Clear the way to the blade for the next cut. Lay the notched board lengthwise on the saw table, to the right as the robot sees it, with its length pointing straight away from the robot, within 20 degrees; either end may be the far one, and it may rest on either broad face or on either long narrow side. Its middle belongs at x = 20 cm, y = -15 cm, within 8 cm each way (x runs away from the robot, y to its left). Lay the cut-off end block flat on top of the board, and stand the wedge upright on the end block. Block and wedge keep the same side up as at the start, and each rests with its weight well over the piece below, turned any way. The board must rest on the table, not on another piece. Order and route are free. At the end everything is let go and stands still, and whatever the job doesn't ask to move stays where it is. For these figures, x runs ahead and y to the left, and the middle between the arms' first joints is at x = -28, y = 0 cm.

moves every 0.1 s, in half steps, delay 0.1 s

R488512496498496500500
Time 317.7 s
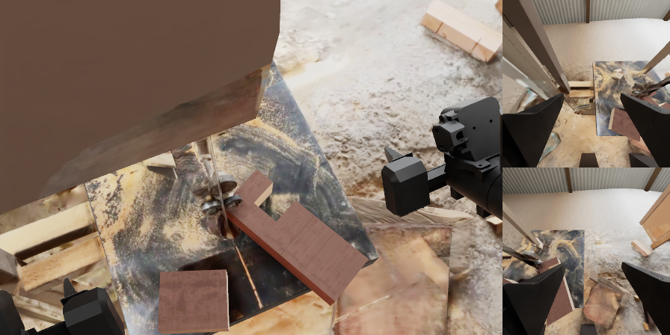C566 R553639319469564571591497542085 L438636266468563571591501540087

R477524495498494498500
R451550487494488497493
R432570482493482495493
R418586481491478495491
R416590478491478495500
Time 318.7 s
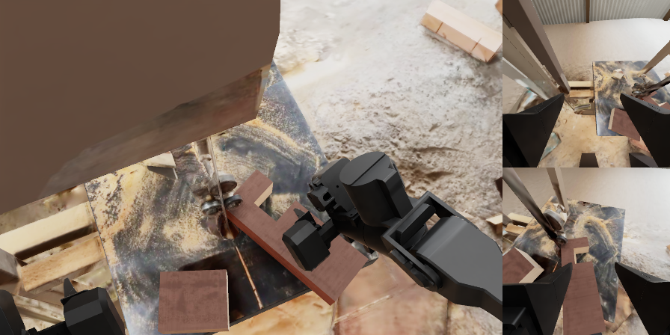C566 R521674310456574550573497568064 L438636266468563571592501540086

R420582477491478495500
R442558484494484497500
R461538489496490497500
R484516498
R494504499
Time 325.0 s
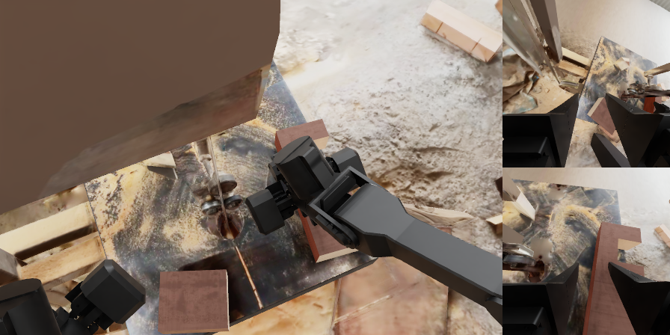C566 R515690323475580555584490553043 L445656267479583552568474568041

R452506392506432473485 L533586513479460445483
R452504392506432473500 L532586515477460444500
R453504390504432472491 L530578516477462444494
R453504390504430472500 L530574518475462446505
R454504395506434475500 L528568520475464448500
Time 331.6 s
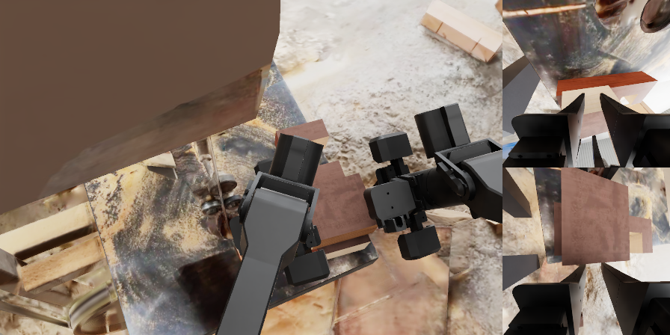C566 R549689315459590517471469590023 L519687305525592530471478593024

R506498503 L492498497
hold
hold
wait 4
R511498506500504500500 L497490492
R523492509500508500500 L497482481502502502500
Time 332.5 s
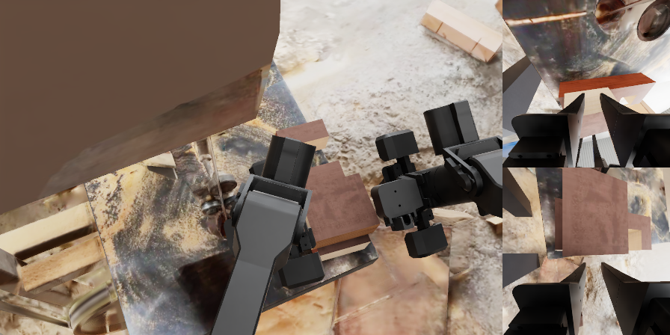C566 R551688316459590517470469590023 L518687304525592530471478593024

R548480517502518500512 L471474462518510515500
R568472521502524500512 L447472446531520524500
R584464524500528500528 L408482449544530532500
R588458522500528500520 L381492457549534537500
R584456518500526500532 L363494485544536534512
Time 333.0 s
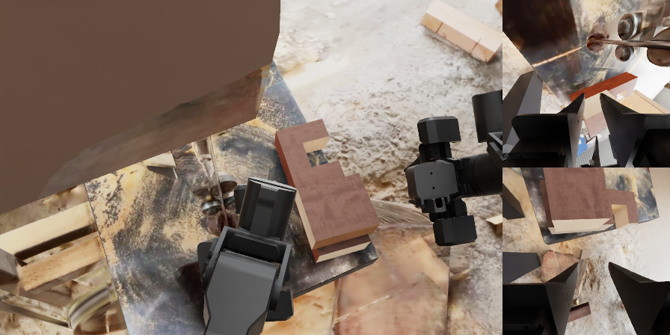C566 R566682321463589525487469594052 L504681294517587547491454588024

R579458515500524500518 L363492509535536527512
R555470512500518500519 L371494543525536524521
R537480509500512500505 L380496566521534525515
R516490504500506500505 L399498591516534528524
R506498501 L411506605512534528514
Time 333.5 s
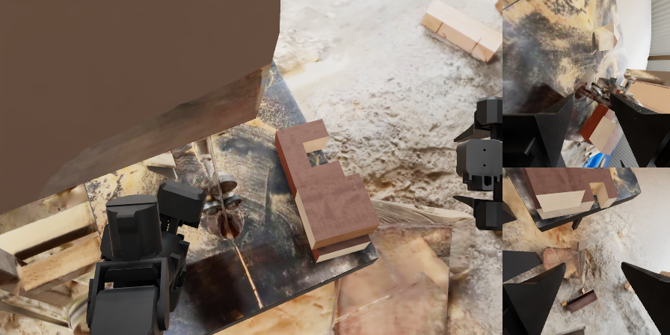C566 R581674324467589530503469595085 L471681302515576563529436571057

L428514613508536529519
L436518614506534531509
L445518603506528527508
L455516591507524523500
L471514563504518517500
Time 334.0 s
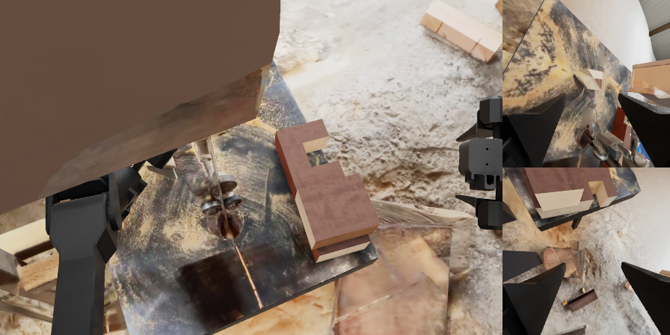C566 R581674324467590530503469595085 L454685329515576563562443554081

L482508540502512512500
L491504519501506506500
L497500506
hold
hold
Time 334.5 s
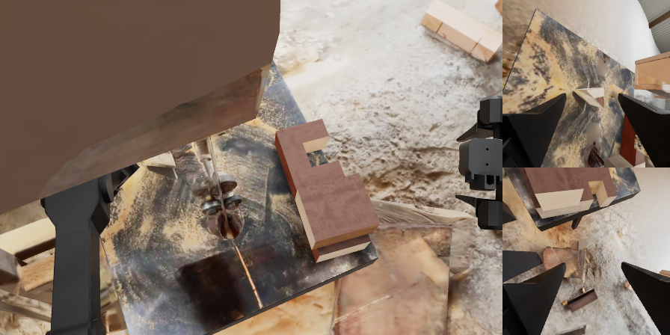C566 R581674324467590530503469595085 L450687336515576563569446548081

hold
L503512510
L504522517500502500500
L508540527500504498500
L511552536500504500500
L510542530
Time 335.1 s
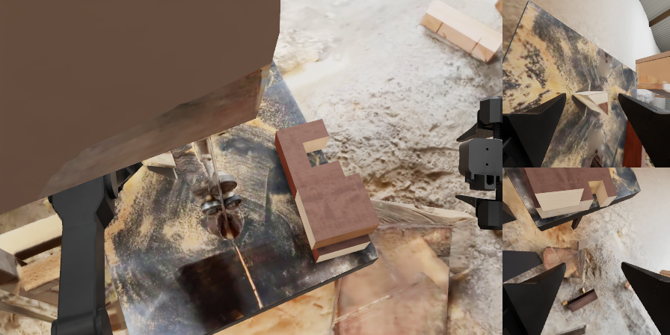C566 R581674324467590530503469595085 L451693340516576563570446547081

L507526519
L503508508500502500460
L501500504500500500460
L500500500500500500460
L502506498498500498460
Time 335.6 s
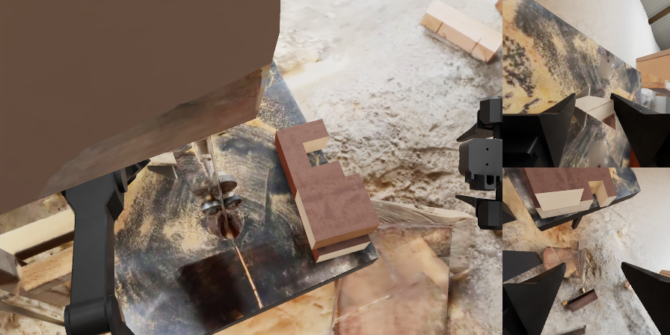C566 R581674324467590530503469595085 L452697344517576563571446546050

L502504498498500500460
L502502500500500500460
L498500500500500500460
L497492494
L491476491
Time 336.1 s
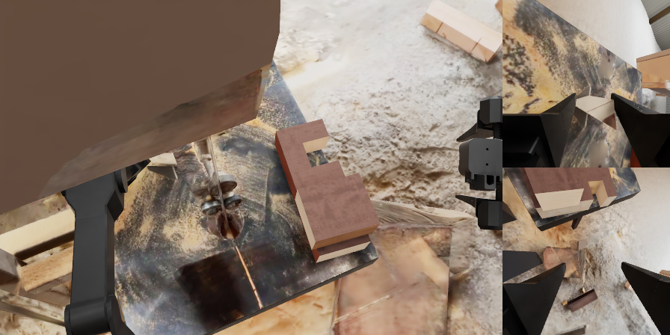C566 R581674324467590530503469595085 L452697343517576562571447546049

L490470486
L488464486
L495480491
L496492497
hold
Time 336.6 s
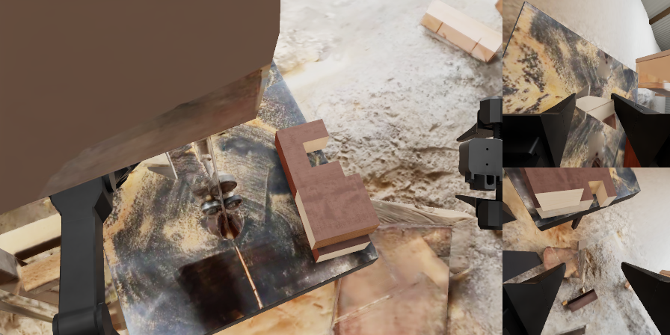C566 R581674324468590530503469595085 L450692341517576562570446547049

hold
hold
L506494483
L515490464498504502490
L527482425496506501490
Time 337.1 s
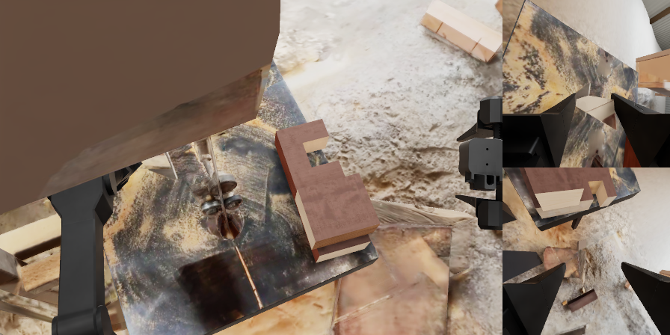C566 R581674324468590531503469595085 L451691339517577562570447547049

L536472398496508501490
L547468381496508501490
L553466378498510502490
L572464387500508500490
L583464398502506500490
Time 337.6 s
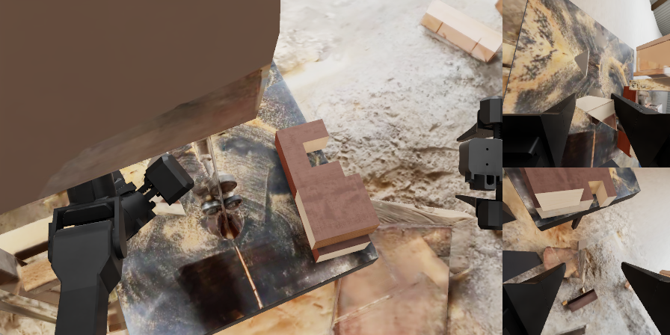C566 R581674324468590531503469595085 L462683313521579558574449543049

L604466421
L615464441
L627462469500498500490
L631464488500496500490
L633464514
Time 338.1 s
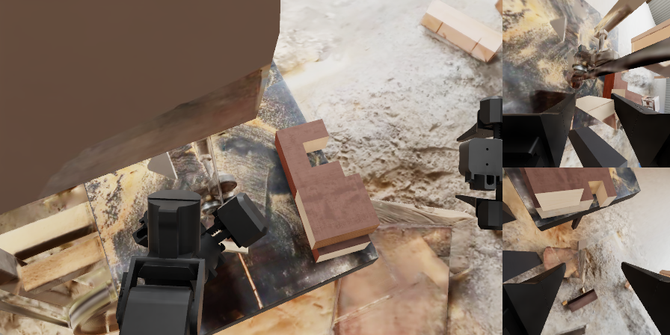C566 R581674324468590531503469595085 L490674298521578558576449541049

L629466530500500498490
L624470550500504498490
L620474563498506498490
L598490562498506500490
L579500553500506500490
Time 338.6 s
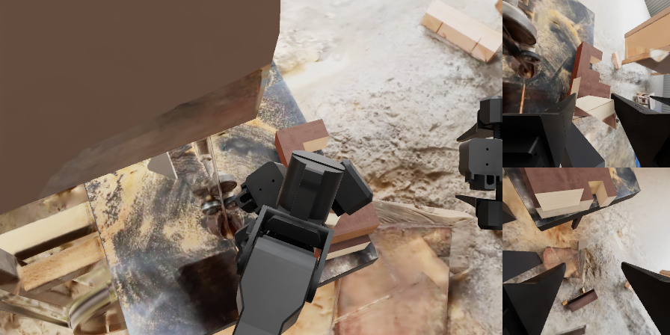C566 R581674324468590531503469595085 L522667309524578557577449539049

L544518532
L518528517
L503526506
L502516502
L500504500
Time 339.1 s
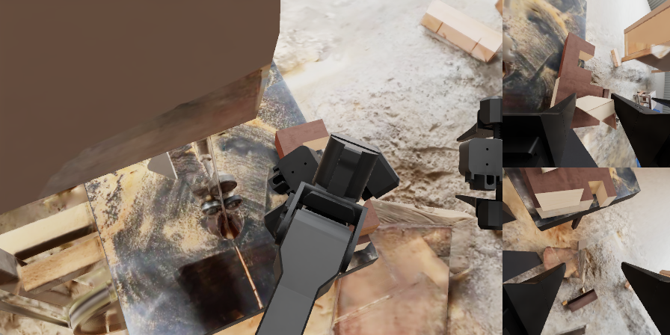C566 R581674324468590531503469595085 L530672314524579556577449538049

hold
hold
hold
L498500502500500500526
L498500502500500500526
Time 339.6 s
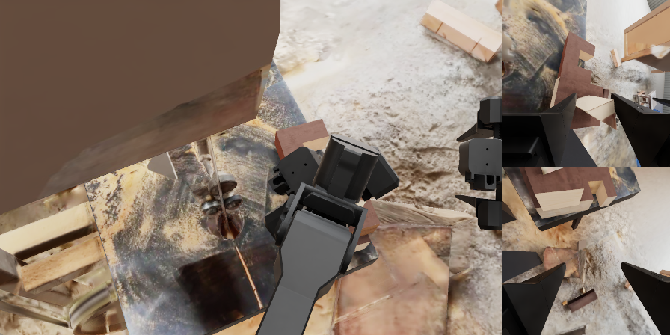C566 R581674324468590530503469595085 L530672315524579557577449538050

L502500500500500500525
L500500500500500500505
hold
hold
hold
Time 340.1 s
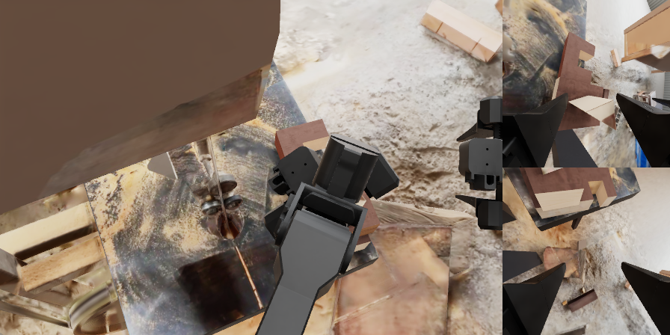C566 R581674324468590531503469595085 L530672315524579557577449538075

hold
L497488494
L496478487
L492454473
L485438462
L485432445500500498508
L487434434500500498508
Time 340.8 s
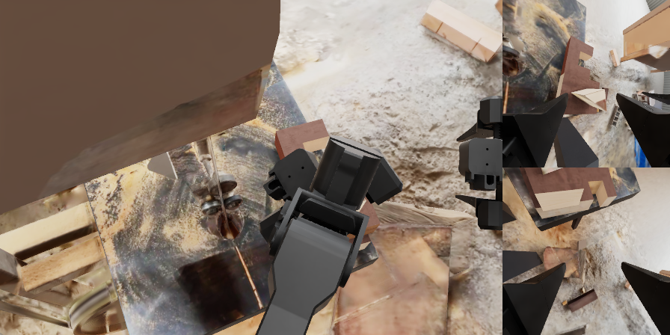C566 R581674324468590531503469595085 L528663308524579556577449538076

L490452444500500500508
L494468457
L497486479
L499496494
hold
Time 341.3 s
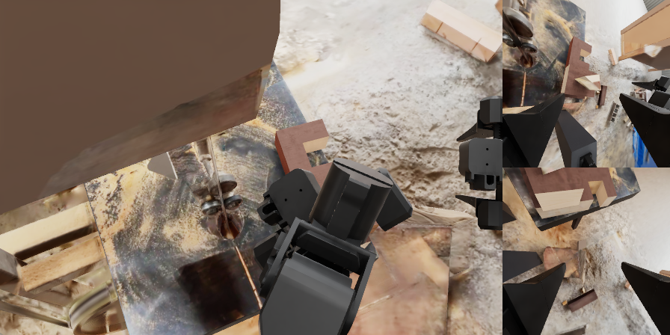C566 R581674324468590531503469595085 L526653298525579556577449537085

hold
hold
hold
hold
hold
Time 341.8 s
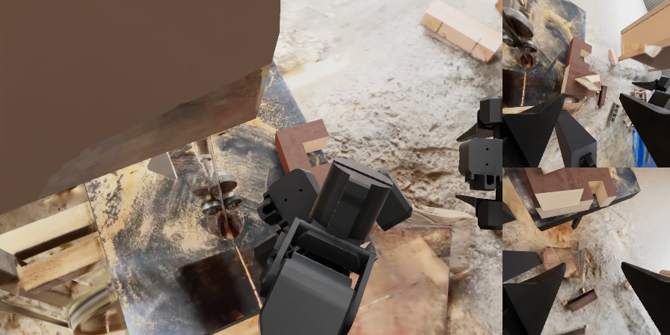C566 R581674324468590531503469595085 L526653298525579556577449537085

hold
hold
hold
hold
hold
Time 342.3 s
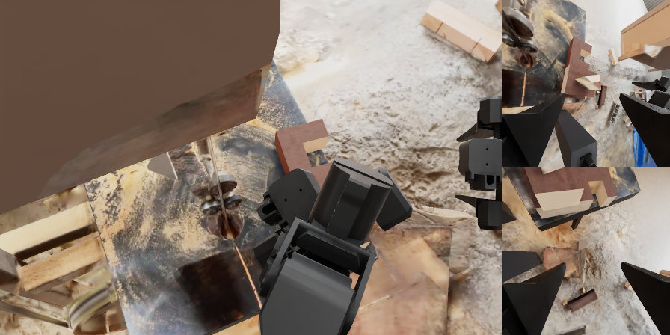C566 R581674324468590531503469595085 L526653298525579556577449537085

hold
